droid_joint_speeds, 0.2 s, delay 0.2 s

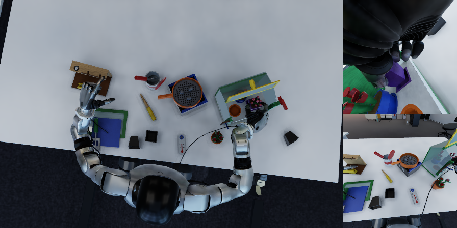R joints -25 -57 13 -3 53 61 -48, 383 -299 68, 76 31 -57, -34 94 6, 40, tips -14 -71 135, -14 -124 133, 0 -81 80, 14 -82 76, 29 -85 72. L joints -5 37 16 33 13 -58 6, 323 253 147, 65 -74 -16, 52 29 80, 88, tips -18 36 135, -21 148 127, -1 80 80, 14 84 74, 31 84 74. Camera 85 -33 1461, 14 3 -99, 20 -98 0

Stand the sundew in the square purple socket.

[0.02, 0.02, 0.06, 0.07, -0.07, -0.12, 0.04, 1.00, 0.000, 0.000, 0.000, 0.000, 0.000, 0.000, 0.000, 0.000, 0.000, 0.000, 0.000, 0.000, 0.000, 0.000, 0.000, 0.00, 0.00, 0.00, 0.00, 0.00, 0.00, 0.00, 0.00, 0.000, 0.000, 0.000, 0.000, 0.000, 0.000, 0.000, 0.000, 0.000, 0.000, 0.000, 0.000, 0.000, 0.000, 0.000]
